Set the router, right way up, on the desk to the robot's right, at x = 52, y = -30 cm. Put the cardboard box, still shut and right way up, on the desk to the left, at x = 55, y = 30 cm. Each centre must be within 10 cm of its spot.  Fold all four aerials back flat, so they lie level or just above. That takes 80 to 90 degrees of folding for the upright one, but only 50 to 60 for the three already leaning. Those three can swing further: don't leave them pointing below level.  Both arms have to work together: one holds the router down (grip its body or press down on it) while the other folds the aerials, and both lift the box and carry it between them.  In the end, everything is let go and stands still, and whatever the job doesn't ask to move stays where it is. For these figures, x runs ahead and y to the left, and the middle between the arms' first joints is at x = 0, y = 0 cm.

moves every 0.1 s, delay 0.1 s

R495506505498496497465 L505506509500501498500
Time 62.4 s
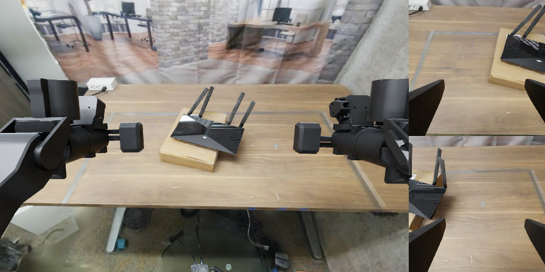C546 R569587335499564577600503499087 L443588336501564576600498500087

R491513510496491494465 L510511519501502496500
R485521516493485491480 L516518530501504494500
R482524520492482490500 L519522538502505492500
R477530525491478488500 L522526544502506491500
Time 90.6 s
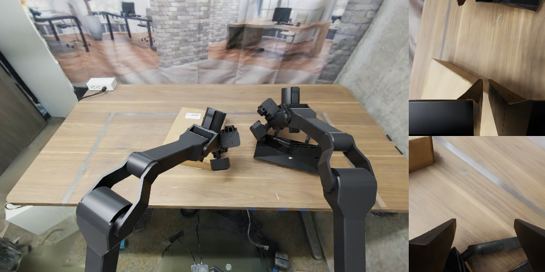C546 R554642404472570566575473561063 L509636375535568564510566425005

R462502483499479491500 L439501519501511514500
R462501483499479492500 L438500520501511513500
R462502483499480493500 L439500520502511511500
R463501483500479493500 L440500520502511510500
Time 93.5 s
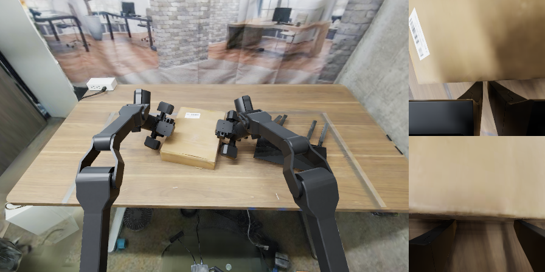C546 R515653390455579541519463591063 L460648401538577552464564432005

R492483498 L509485497
R492477498 L508479498500503499500
R493473499 L508476497500503499500
R493482499 L509485498
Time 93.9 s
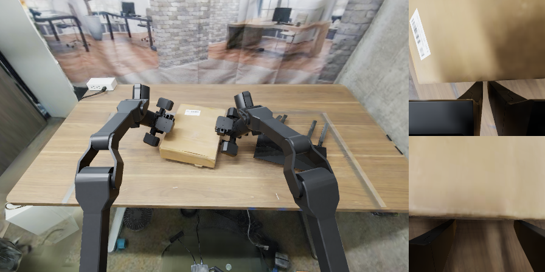C546 R515647390455580541520464591063 L460640401538577551464564432005

R493491499 L508495498
R492496498 L508500498
R492497498 L508501498
R492496498 L508500499
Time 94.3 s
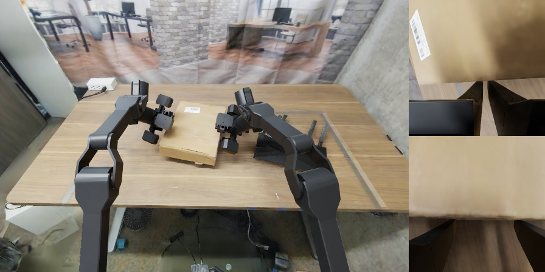C546 R515646390455580541520464591063 L460639401538577551464564432005

R492495498 L508500499
R493496499 L508499499
R492496498 L508499498
R492496498 L508500498
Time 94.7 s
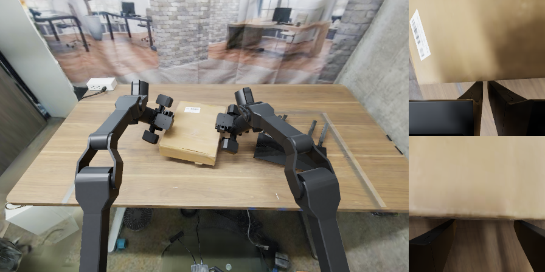C546 R515646390455580541520464591063 L460639401538577551464564432005

R492497498 L508500498
R493496499 L508500498
R493495499 L508499498
R492496498 L508499499
